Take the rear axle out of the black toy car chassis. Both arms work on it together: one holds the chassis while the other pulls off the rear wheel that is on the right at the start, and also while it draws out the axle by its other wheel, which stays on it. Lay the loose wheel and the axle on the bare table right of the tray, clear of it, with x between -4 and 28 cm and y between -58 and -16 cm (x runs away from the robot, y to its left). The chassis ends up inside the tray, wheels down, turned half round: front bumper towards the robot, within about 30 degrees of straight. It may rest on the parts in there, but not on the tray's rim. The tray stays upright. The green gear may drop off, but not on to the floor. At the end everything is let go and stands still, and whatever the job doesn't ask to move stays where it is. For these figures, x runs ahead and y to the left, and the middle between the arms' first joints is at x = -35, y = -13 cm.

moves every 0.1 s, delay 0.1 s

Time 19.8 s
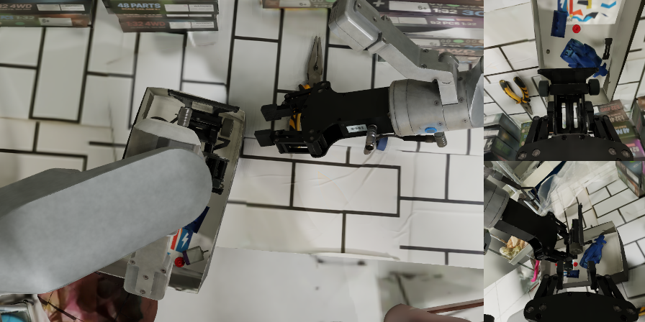C579 R504702301410543499522548585030e604687236 L486718295506597525404499528038e415631243

R489507499
R490505500
R490506500
R489506499
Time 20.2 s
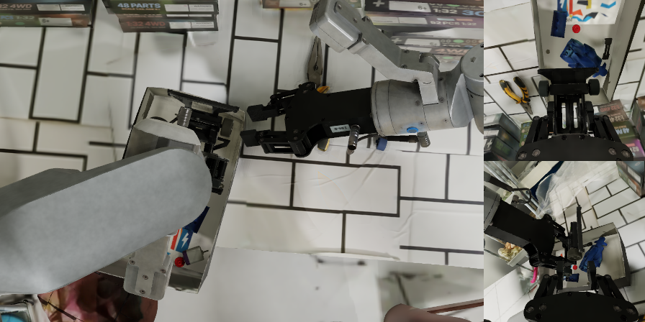C579 R501704302410544498522548585030e602688237 L485718295506597525404499528038e415631243

R491506500
R494504500e501497502
R495504500e502496502
R496504501
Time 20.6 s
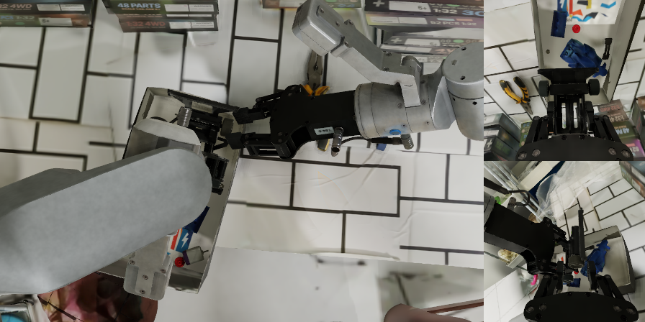C579 R497706301410544498522548585030e600688238 L486718295506597525404499528038e415631243

R494504500
R493503499
R496502499
R498501500
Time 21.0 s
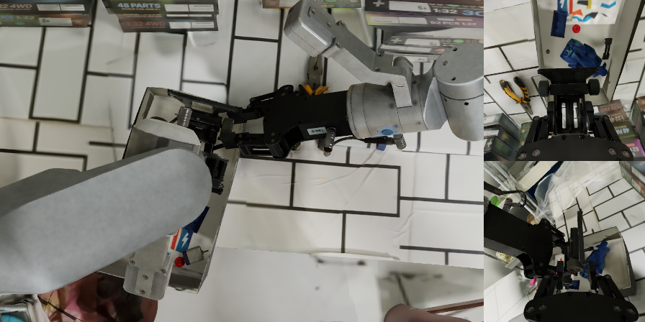C579 R495707302410544498522548585030e599688238 L486718295506597525404499528038e415631243

hold
hold
R500501500500501500470
R500501500500501500470
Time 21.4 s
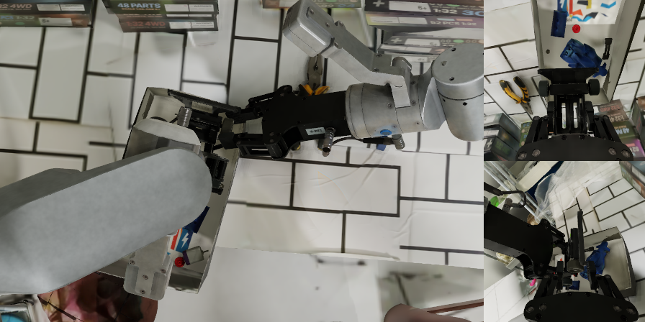C579 R495707302410544498522548585030e599688238 L486718295506597525404499528038e415631243

R500500500500500500481
R500500500500500500481
R500500500500500500481
R504500499
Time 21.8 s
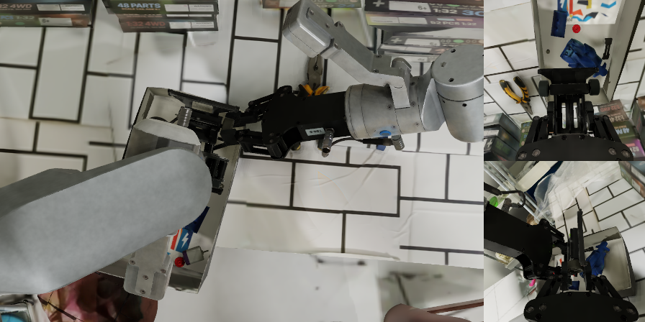C579 R495707302410544499522548585020e599688238 L486718295506597525404499528038e415631243

R508500498
R517500496
R522500495
R521500496
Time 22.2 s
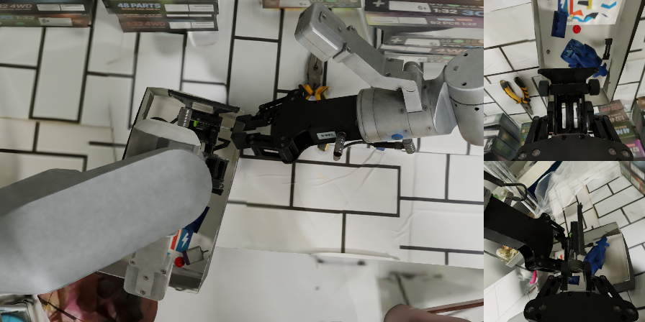C579 R499707300410544498522548585020e602688236 L486718295506597525404499528038e415631243

R515500497
R512499498
R511499498
R510499498
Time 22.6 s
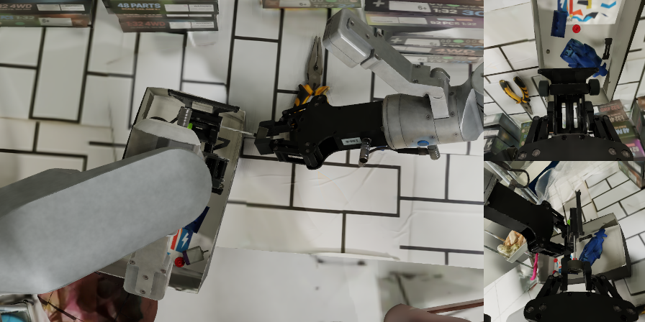C579 R505708299410544499522548585020e606687234 L486718295506597525404499528038e415631243

R508499498
R508499498e509493497
R508499498e509493497
R509501499
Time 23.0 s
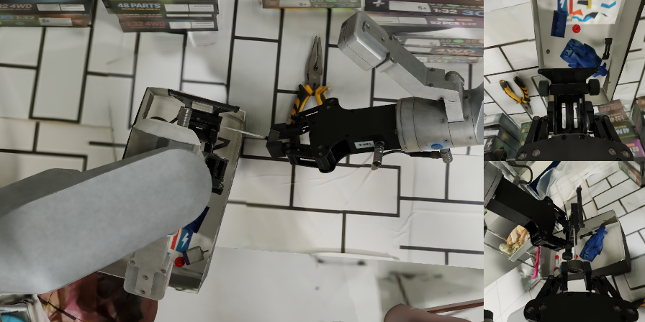C579 R508707298410544499522549585020e609685232 L486718295506597525404499528038e415631243

R505500499
R502500499
hold
hold
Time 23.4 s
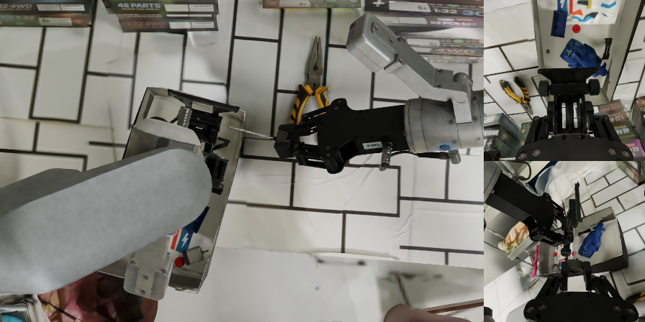C579 R510707298410544499522548585020e611684231 L486718295506597525404499528038e415631243

hold
R504503497503500499490 L498502498497500501490
R507507496506500498490 L496504496495500501490
R516516494511501497490 L493509492491499502490
R522521491515501496490 L489513488487498503490
R527526488517501494490 L487515487485498503490
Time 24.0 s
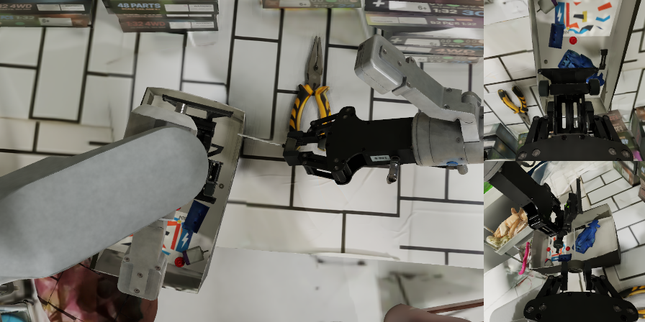C579 R513711296411546505524537590020e615683226 L483720293503599515404499527038e417631244

R527526488518500493490 L487515487485499503490
R517517491510500496490 L492510492491499502490e511495504
R516518492509500496490 L492510492491499502490e513494505
R520522492514501496490 L488511489487499503490
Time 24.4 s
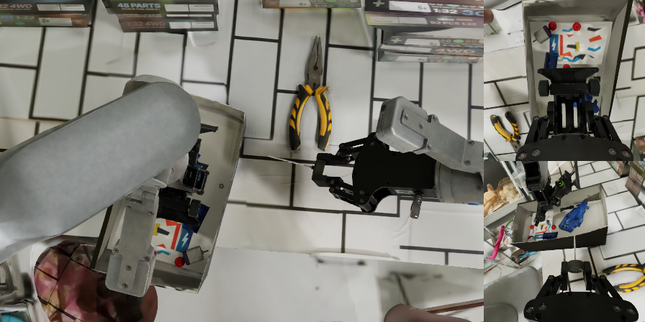C579 R522719292415551515526515595020e623680216 L478726288499600496403500526038e420631246

R516518492509501497490 L491509493491499502490
R512523492504500497490 L493510493492499502490
R510529496505500498490 L491511489488499502490e516500507
R510528496503501498490 L492511492490499502490e516499506
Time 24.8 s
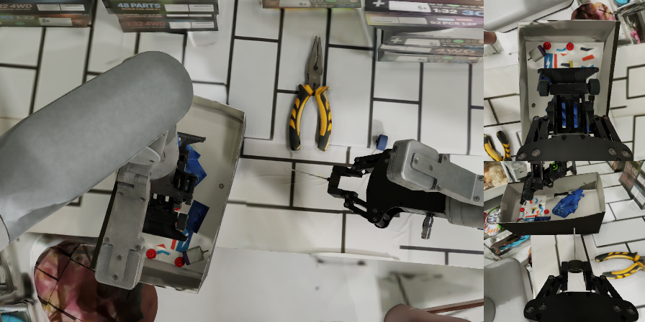C579 R527727289417552522526501596020e626677210 L474730284496598481403501524038e424632248

R507529496 L493512496494499502490
R506530498 L496514496496500501490
R504531497 L497515495495500501490
R502519498 L499510496497500501490
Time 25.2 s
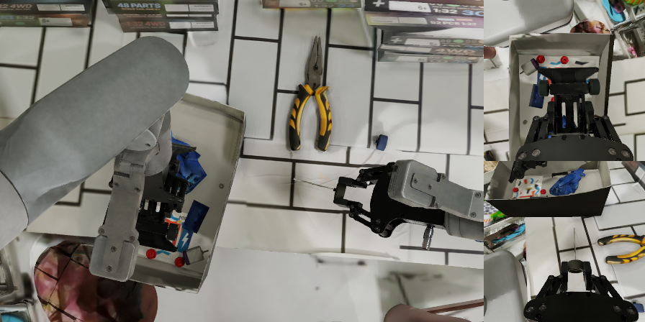C579 R530739287418553523527499596020e626679208 L471735282494596472403500523038e429634250

R501515499 L500510498
R501515500 L501511499
R501515500 L502512499
R501512500 L502510499
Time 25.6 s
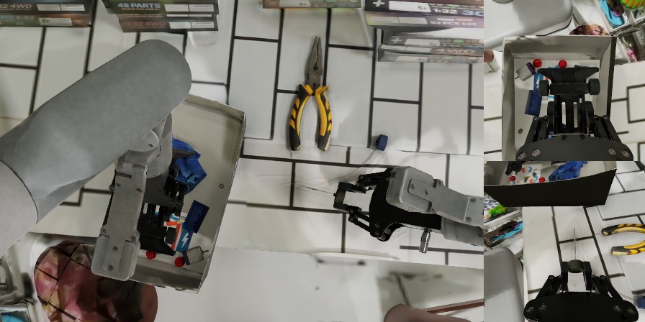C579 R531745287418553523527499596020e624682208 L471739282493595471403500524038e430637250

R501510500 L502508499
R500509499 L502506499
R500506499 L502504499
R499506499 L502504500
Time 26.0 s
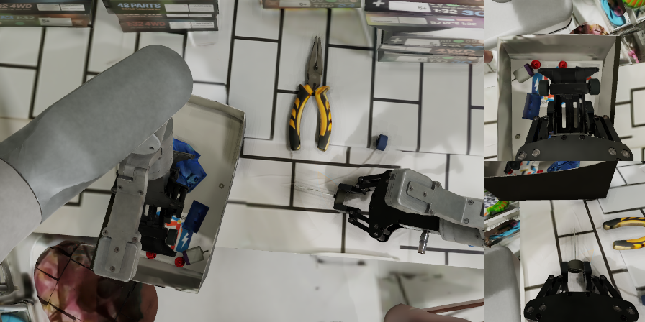C579 R531749287418553523527499596020e623683208 L471742282493595471403500524038e430639251

R500507500 L502506500
R499508500 L502508499
R500505500 L502505499
R499502499 L502502500
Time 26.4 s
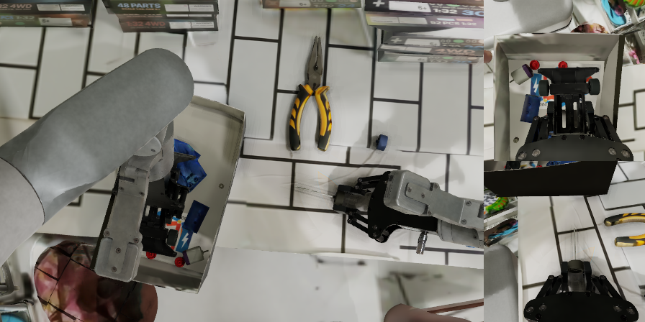C579 R531751287418553523527499596020e623684208 L471744282493595471403500524038e430640251

hold
hold
hold
hold
hold
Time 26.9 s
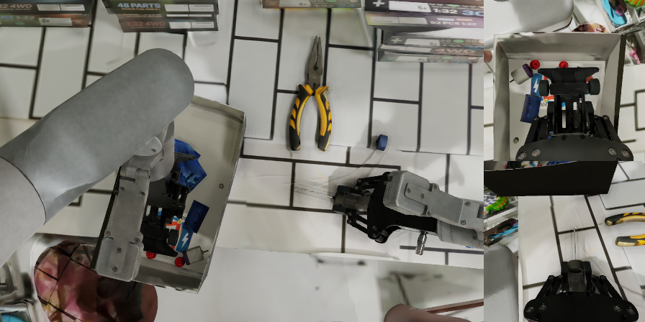C579 R531751287418553523527499596020e622684208 L471744282493595471403500523038e430641251

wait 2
R500500500500500500516 L500500500499500500515
R500500500500500500516 L500500500499500500515
R500500500500500500514 L499500499500500500513
hold
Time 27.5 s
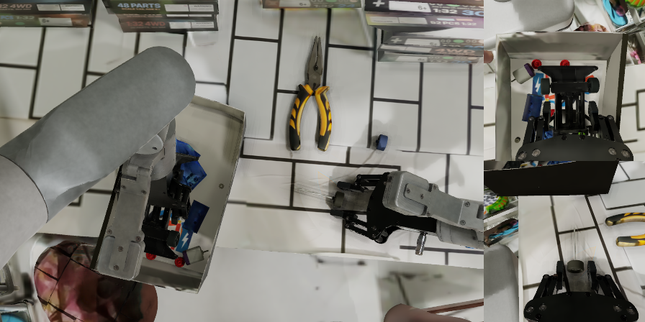C579 R531751287418553523527499596032e622684208 L471744282493595470403500524049e431641251

hold
hold
hold
R503492500 L500491499
R506484499 L501482498
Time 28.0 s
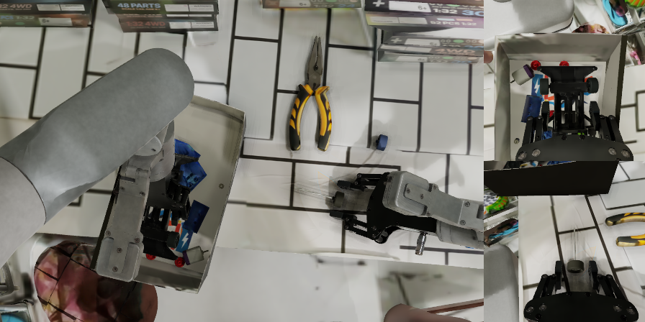C579 R531751287418553523527500596034e623684208 L471744281493595470403501523051e430640251

R512471499 L499469498
R515463498 L498460497
R513468498 L498465499
R510476498 L498474500
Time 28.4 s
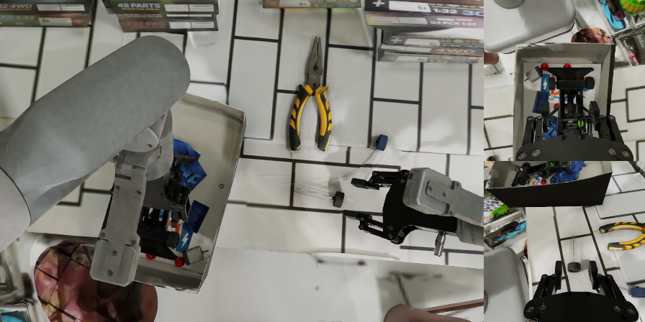C579 R535739286418553523527500596034e627677207 L472731280494595470403501523051e429632249

R506488499 L498487499
R503496500 L498496500
L498500499
L498501499
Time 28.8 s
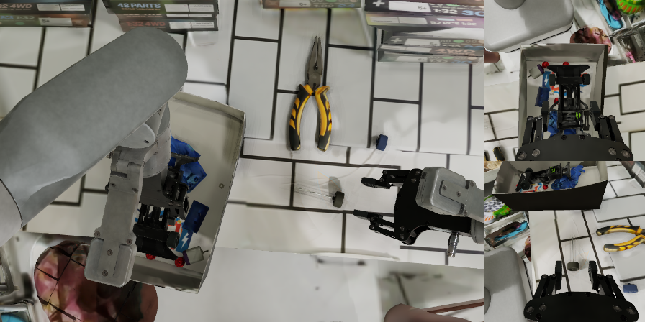C579 R536735285418553523527499596034e629673206 L472726280493595470403501523051e429627248

L499501499
hold
hold
hold
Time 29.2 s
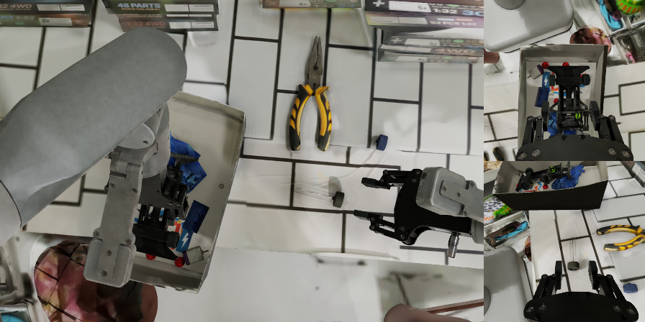C579 R537735285418553523527499596034e629673206 L471726280493595470403501523051e429627248

hold
hold
hold
hold
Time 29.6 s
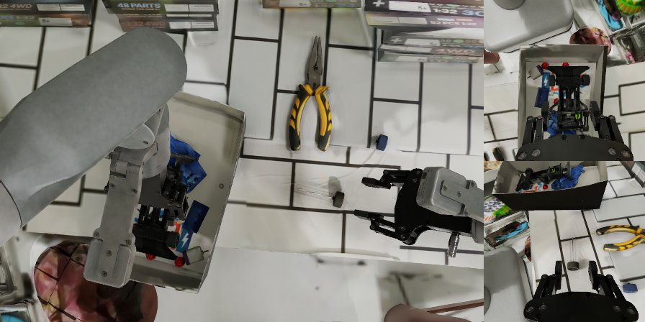C579 R537735285418553523527499596034e629673206 L471727280493595470403500523051e429627248

hold
hold
hold
hold
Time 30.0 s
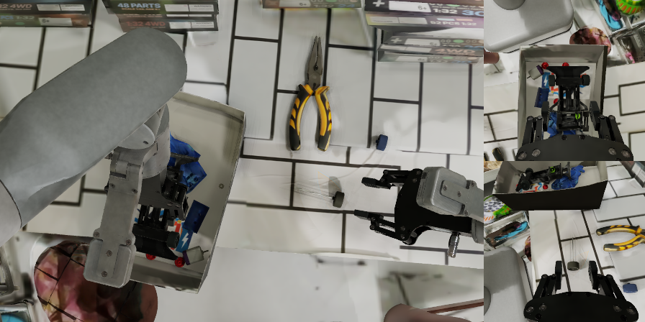C579 R537735285418553523527499596034e629673206 L471727280493595470403500523051e429627248

done
